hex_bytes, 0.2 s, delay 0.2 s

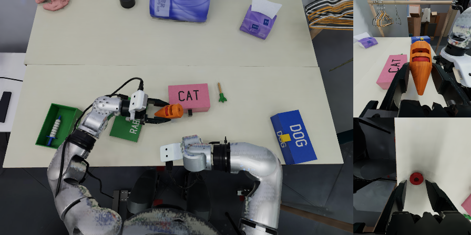R 63 671 64, 5 100 0, -12 1 99, 38. L -10 555 173, 98 19 -5, -4 -3 -100, 40. Camera 691, 3 96 27, 100 -3 0

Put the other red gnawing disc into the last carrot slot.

7FD800828800800800896800800800800800800FFF
